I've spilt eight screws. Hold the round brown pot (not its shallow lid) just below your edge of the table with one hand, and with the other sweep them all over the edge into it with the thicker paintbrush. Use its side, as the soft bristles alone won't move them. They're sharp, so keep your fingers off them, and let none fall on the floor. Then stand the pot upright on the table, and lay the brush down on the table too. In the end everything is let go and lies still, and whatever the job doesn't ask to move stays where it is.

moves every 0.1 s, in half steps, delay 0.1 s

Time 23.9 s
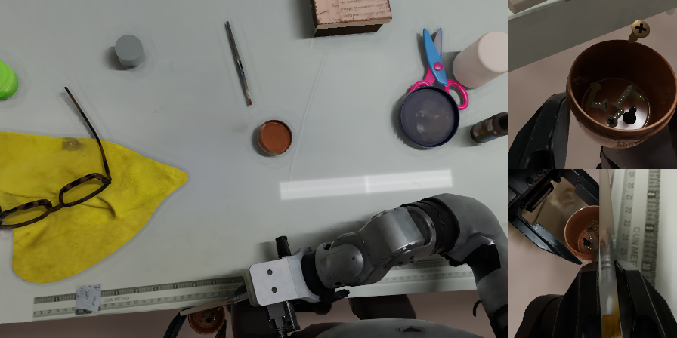C581 R509673229430565470477519595009e579653253 L500689223540547578589499454048e507640164

R503504495
R503504497
R503506497
R505506497
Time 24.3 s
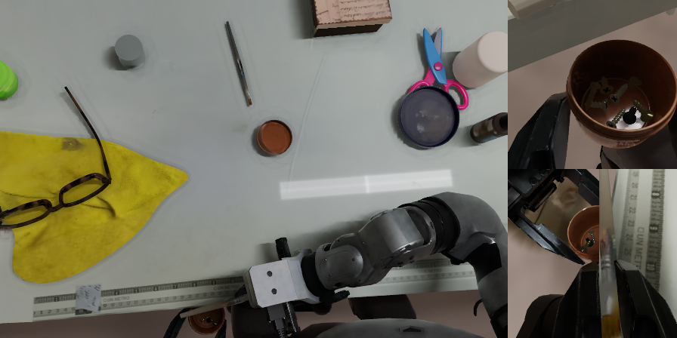C581 R509673229430565470476519595009e579652253 L500689223540547578589499454048e507640164

R504504499
R502504499
R503488503501500496493 L499500485
R502472507 L501500469
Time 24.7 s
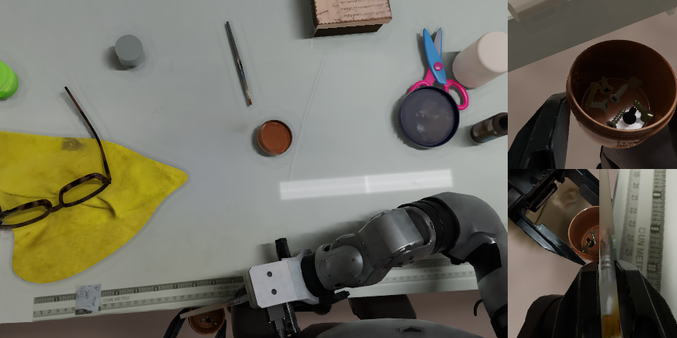C581 R509673228430565469476519595009e579652253 L500689223540547578589500454048e507640164

R520466526502502499493 L501496455
R532462539503506505493 L498490450
R550472549506506510493 L496458466502506500490
R558478549508506510493 L494426484502514500490
